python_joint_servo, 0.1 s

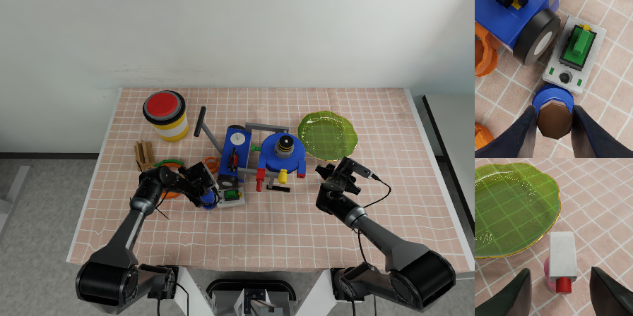R joints 30 80 -43 -63 52 105, 326 -291 151, 62 -45 -64, -59 -81 0, 44. L joints -7 78 -53 -29 55 67, 269 171 140, 21 -39 -90, -87 -49 1, 26. Camera -42 36 947, 47 2 -88, 1 -100 -2
right.servo_j([0.531, 1.402, -0.753, -1.101, 0.906, 1.830])
right.gripper.move(0.044)
left.servo_j([-0.119, 1.354, -0.925, -0.512, 0.957, 1.166])
left.gripper.move(0.026)

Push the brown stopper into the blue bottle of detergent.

right.gripper.move(0.045)
left.servo_j([-0.120, 1.367, -0.911, -0.518, 0.942, 1.182])
left.gripper.move(0.000)
